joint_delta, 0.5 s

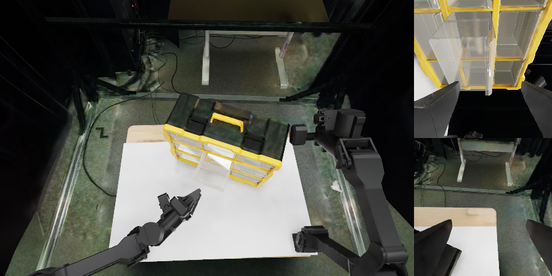R joints 0 71 74 -44 0 0, 356 -313 283, 75 -1 -66, -1 -100 1, 86. L joints -66 37 4 31 -19 -90, 162 76 194, 68 -74 -2, 0 -2 100, 70. Camera 28 47 912, 43 -1 -90, -4 -100 -1

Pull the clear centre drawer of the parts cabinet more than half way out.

L484436518410481493501
